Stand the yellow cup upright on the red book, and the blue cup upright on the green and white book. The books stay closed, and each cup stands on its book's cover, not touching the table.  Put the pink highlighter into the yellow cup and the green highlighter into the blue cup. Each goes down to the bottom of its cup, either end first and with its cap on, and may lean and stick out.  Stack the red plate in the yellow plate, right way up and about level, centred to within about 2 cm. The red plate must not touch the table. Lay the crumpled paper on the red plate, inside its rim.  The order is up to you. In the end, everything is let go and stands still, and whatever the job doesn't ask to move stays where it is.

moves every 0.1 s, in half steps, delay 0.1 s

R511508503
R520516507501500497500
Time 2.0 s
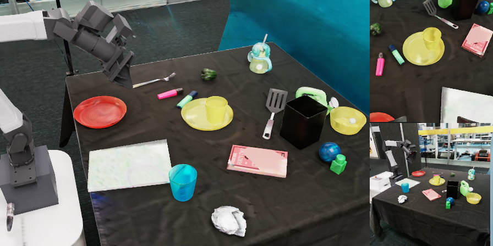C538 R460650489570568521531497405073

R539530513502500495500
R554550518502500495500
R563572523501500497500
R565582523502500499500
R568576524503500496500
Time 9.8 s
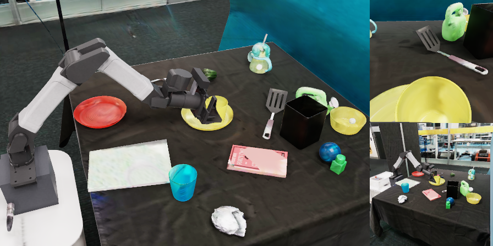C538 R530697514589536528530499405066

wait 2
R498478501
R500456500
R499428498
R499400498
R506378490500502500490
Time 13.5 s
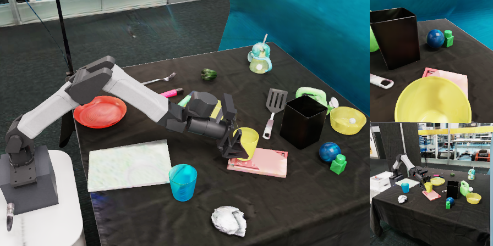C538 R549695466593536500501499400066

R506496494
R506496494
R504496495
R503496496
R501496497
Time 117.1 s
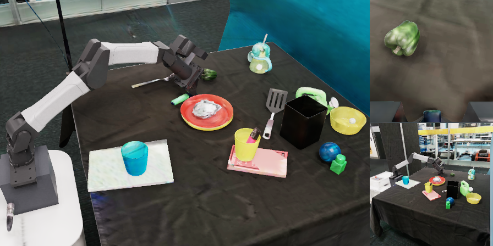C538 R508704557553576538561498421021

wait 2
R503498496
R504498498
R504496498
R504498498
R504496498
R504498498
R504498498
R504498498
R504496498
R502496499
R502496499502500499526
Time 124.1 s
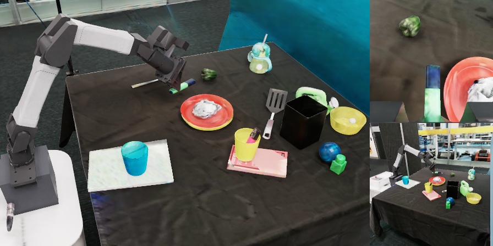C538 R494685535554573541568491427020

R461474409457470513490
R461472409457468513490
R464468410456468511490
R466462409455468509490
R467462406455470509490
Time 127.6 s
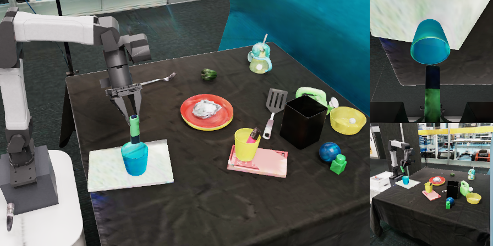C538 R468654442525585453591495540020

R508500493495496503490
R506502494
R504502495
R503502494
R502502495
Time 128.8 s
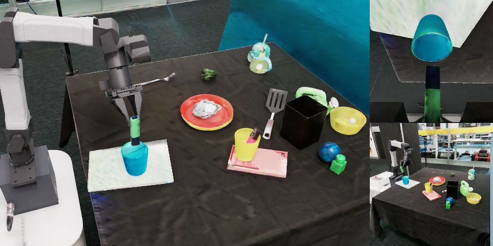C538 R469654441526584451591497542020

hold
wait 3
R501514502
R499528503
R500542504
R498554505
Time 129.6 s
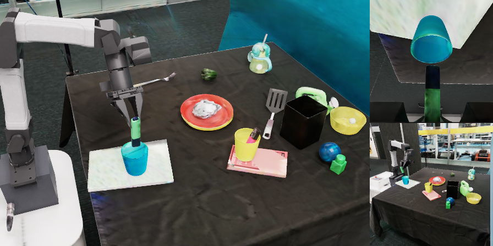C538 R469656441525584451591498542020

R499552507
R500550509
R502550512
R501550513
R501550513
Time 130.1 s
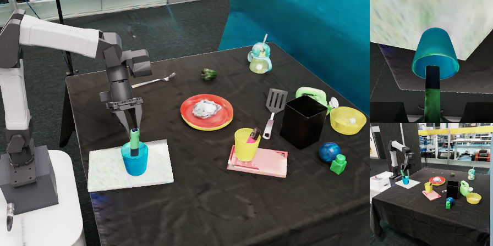C538 R468666442523584451591500543020

R501550513
R503536510
R503534510
R502530508502502495490
R498534508
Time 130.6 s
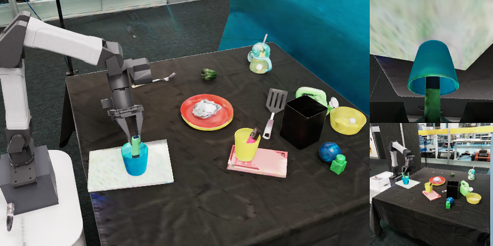C538 R468672443524584451591499542020

R497528506
R497526506
R498524508
R496528509
R495530507
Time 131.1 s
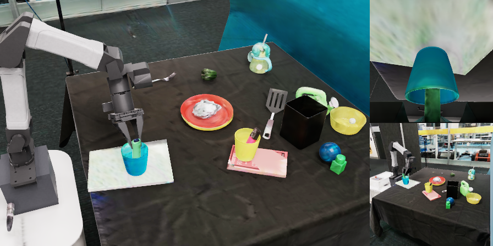C538 R468676444524584451591498542020

R494526506
R496520505
R497514504
R497512504
R495510503
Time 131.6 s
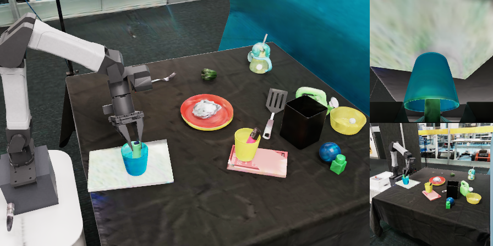C538 R468678445525584451591498542020

R495510503
R495510503
R495510503
R496506502
hold
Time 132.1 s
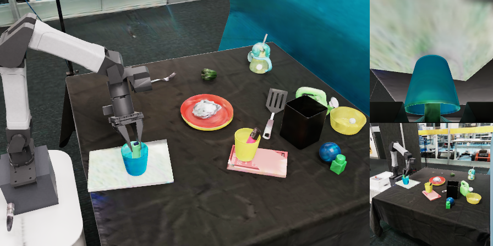C538 R467679445524584451591498542020

hold
hold
R500500500500500500521
R500500500500500500521
R500500500500500500518
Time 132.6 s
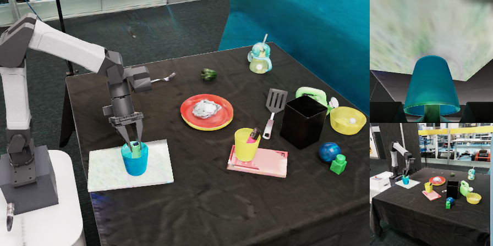C538 R467679445525584451591497542042

hold
hold
hold
hold
hold
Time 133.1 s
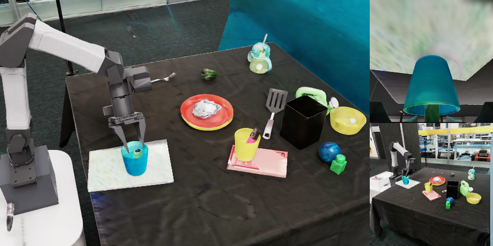C538 R467679445525584451591497542041

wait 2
R494484510
R489470522
R482448533
R481426536
R474410528
R466404517
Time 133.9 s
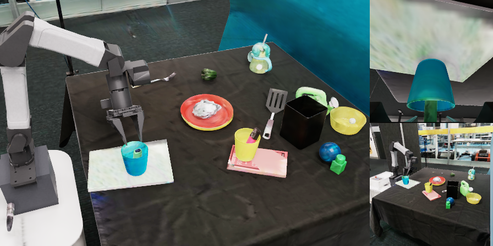C538 R466675451524584451590499543041

R458408503500504496533
R460416497499504498533
R469440494499504498522
R481458495
R488470495
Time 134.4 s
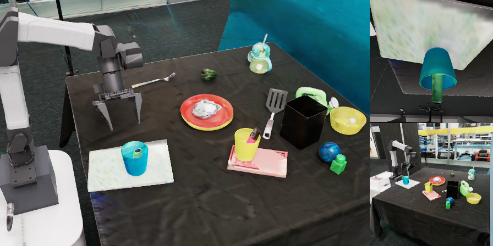C538 R460664453524584451591499542075

R494474497
R496472497
R499474498502500495500
R502480499
R502490499
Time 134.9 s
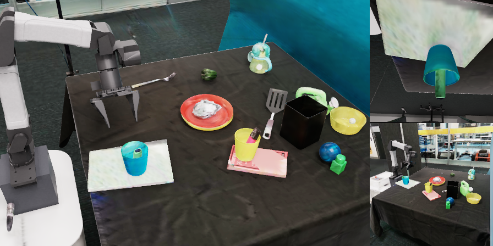C538 R459661452524584451591498541074

hold
R500504500
R500504500
hold
R500504500
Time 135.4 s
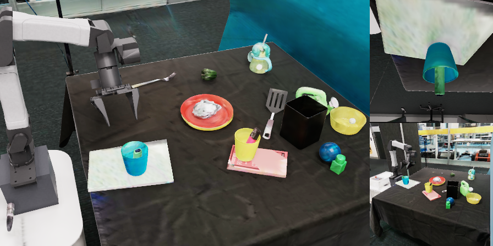C538 R459660452524584451591498541074

R500504500
hold
hold
hold
hold
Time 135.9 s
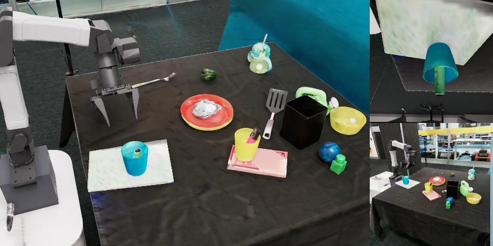C538 R459660452524584451591498541074

hold
hold
hold
hold
hold
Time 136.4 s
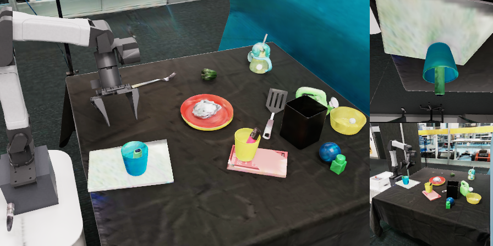C538 R459660452524584451591498541074

hold
hold
hold
hold
hold
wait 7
done
